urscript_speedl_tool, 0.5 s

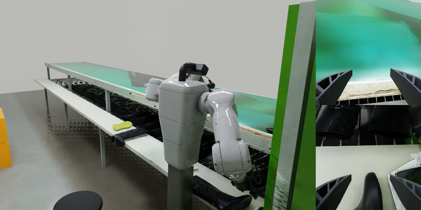R 445 732 1061, 49 81 31, 55 -1 -84, 71. L 370 377 1465, 68 68 28, 50 -15 -86, 80. Camera 785, 0 25 97, 100 0 0

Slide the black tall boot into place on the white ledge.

speedl(in_tool([-0.024, 0.002, 0.006, -0.02, 0.05, 0.02]), a=5) # right
rq_move(74) # right
speedl(in_tool([0.011, 0.004, 0.011, 0.19, 0.05, -0.06]), a=5) # left
rq_move(28) # left
